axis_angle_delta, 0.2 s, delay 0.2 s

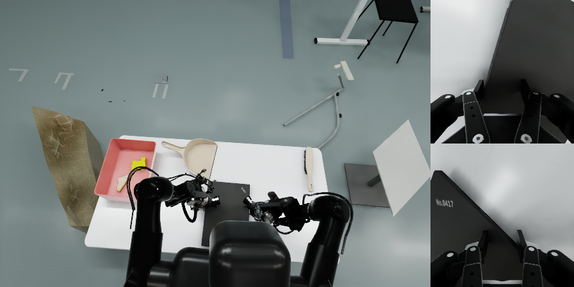R 341 -111 25, 28 22 -93, -72 -60 -36, 41. L 338 76 24, 8 -24 -97, 28 -92 26, 56. Camera -16 47 1278, 49 2 -87, 7 -100 2

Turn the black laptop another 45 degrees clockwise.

right position: -0.1 0.1 -0.1; rotation: 0.92 0.31 0.24 1.0; gripper: 3.8
left position: 0.1 0.1 -0.2; rotation: -0.95 0.05 0.30 1.1; gripper: 5.3
